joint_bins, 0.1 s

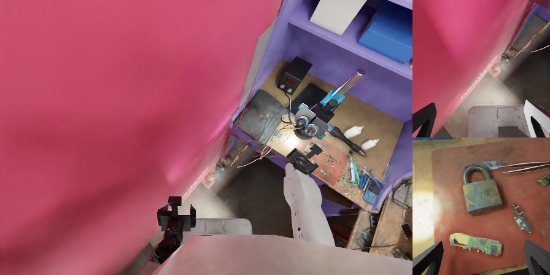R joints 8 -2 -9 69 -28 -8 -32, 453 -416 38, 48 -53 -69, -74 -68 0, 80. L joints -49 9 -12 -113 9 22 -16, 214 162 161, 65 0 -76, 0 -100 0, 89. Torso joints -30. Base. Camera 162 60 992, 38 0 -92, 1 -100 0

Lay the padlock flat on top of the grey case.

124 125 128 123 128 128 130 184 128 128 128 128 128 128 128 252 128 128 128 128
